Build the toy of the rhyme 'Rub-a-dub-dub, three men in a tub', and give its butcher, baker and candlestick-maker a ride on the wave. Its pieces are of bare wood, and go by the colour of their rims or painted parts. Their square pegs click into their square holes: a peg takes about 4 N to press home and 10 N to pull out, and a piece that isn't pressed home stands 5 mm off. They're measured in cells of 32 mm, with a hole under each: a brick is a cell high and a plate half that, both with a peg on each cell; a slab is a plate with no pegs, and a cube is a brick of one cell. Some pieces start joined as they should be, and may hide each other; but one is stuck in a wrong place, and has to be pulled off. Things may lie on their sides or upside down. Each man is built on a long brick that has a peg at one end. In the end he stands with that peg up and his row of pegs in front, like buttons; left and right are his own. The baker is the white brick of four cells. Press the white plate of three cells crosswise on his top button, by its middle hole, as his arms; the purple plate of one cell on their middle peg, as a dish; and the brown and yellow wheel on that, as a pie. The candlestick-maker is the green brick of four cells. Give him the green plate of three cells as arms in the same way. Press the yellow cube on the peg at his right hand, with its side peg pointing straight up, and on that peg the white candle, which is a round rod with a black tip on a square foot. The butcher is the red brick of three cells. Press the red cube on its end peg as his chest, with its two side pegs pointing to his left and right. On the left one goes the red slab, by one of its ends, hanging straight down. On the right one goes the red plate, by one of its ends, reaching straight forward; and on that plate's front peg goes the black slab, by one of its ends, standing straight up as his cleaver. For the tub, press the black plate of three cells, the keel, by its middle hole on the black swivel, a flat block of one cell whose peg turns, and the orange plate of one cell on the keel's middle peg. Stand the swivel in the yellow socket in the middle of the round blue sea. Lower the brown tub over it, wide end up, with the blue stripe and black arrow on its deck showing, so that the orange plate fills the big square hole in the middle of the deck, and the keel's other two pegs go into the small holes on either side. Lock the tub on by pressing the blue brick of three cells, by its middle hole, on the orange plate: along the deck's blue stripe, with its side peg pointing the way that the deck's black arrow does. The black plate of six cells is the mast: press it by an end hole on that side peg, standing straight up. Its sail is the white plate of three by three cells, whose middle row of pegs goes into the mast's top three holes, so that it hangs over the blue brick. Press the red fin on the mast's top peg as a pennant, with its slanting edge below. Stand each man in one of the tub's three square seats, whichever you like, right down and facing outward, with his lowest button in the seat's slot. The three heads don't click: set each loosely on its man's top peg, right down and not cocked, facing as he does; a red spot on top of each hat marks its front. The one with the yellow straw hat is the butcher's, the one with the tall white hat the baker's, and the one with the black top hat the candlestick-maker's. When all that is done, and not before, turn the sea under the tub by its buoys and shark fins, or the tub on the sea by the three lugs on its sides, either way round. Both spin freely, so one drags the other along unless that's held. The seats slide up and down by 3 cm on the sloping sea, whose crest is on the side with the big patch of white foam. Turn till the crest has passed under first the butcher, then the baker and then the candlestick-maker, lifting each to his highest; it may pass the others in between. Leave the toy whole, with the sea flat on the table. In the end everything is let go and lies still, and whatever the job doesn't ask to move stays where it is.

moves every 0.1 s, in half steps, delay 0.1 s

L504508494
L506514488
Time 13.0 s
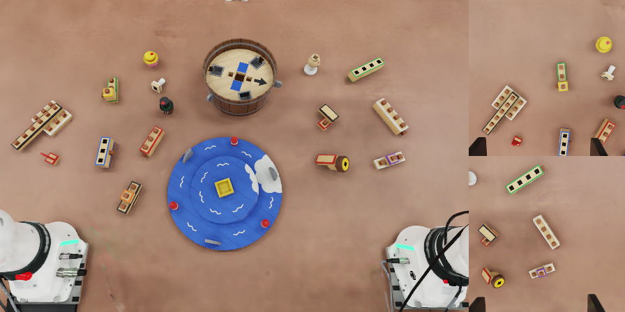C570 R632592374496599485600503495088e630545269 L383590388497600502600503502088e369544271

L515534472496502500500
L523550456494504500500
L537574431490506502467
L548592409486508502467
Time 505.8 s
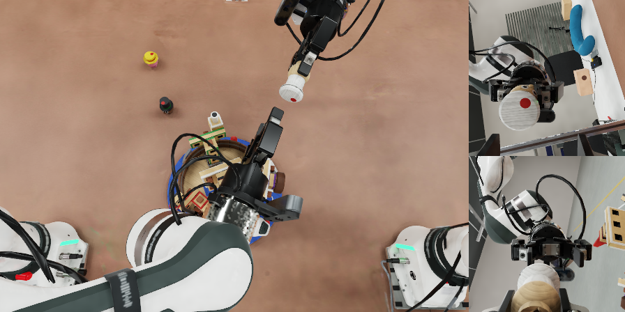C570 R528614330460502409478597512042e616567307 L517617314539505592478597504069e393552229

R500498496 L522468494514504500500
L512482496510502500500
L504492498506500500500
hold
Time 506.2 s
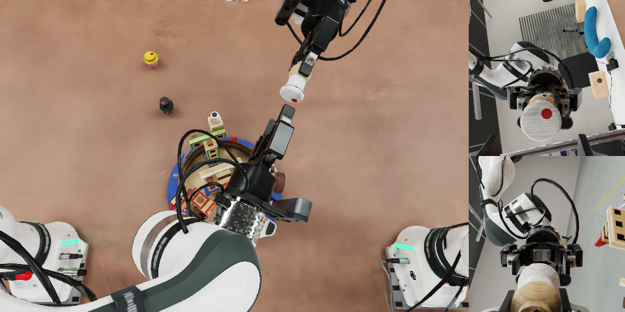C570 R528613329460502409478597512042e617566306 L521613313542498591479597511069e394554226

R498504502 L496502502
R498504502 L496502504
R498504502 L496502504
R498504504 L496502502
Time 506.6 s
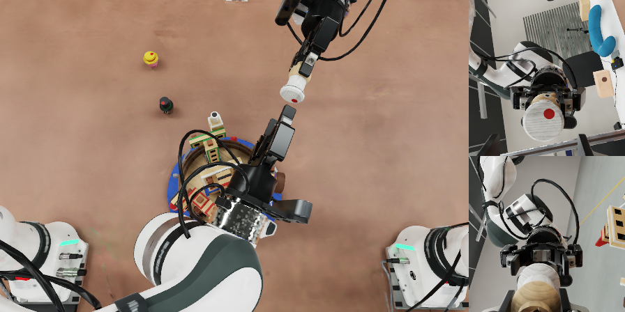C570 R528613329460502408478597512042e617566306 L521612313541496591479597513069e395555224

R498504504 L498502502
R498504504 L498502500
R498504504
R498504502
hold
L498504500
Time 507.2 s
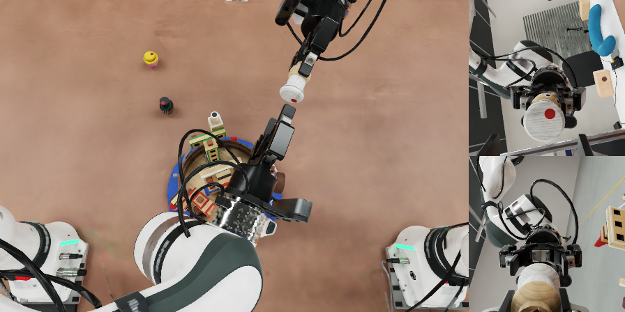C570 R528613329459503409478597513042e617566306 L521612313541497591479597513069e395555224

L498504500
L498504498
hold
hold
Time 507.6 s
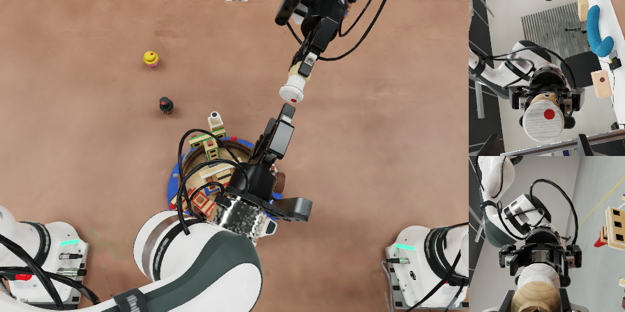C570 R528613329459503409478597513042e617566306 L521613314541498591479597512069e394555225

hold
hold
hold
hold
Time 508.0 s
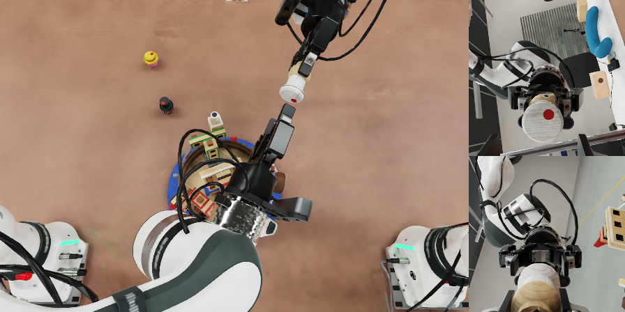C570 R528613329459503409478597513042e617566306 L521613313541498591479597511069e394554226

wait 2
L496500502
L500502512
L506502520502498504500
L513502532
L517502540
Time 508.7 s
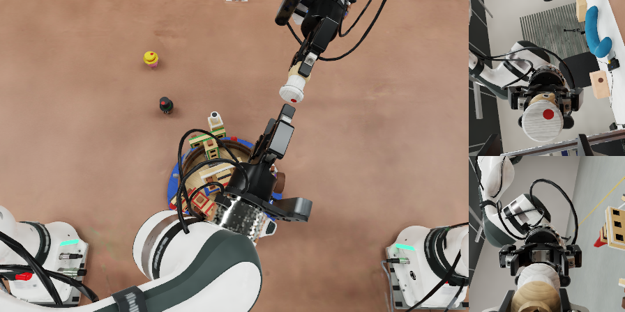C570 R528613329459503409478597513042e617566306 L520613314541499591478597511069e395554226

L525500539
L527494529
L528492523506504500500
L528490517506504500500
